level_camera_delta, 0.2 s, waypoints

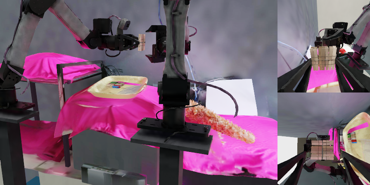R 39 56 1085, -62 1 79, 0 100 -1, 90. L 2 53 1112, 92 1 -40, -40 -1 -92, 55. Camera 591, 0 23 97, 100 0 0

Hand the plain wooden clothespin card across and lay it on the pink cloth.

R492497511498503501500 L500500500500500500494
